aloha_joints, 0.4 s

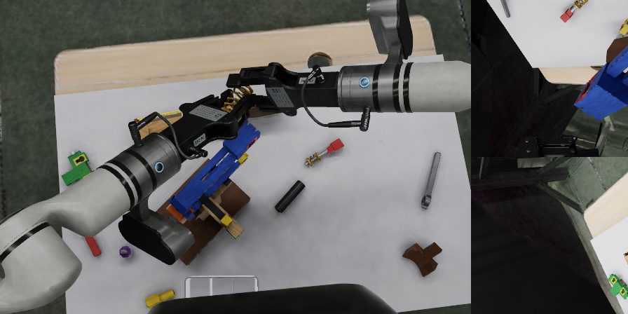R joints 25 88 -110 -85 107 53 36, 369 -24 334, 23 86 -46, -34 -37 -86, 41. L joints -15 -98 124 120 148 43 -42, 355 -9 335, 54 -68 -50, 47 73 -50, 26. Camera 147 14 1018, 19 -2 -98, -11 -99 0
[-0.261, -1.704, 2.170, 2.097, 2.588, 0.748, -0.738, 0.41, 0.442, 1.543, -1.921, -1.483, 1.868, 0.922, 0.621, 0.65]

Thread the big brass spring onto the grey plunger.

[-0.261, -1.704, 2.171, 2.097, 2.588, 0.748, -0.739, 0.00, 0.433, 1.548, -1.921, -1.486, 1.868, 0.915, 0.617, 0.00]
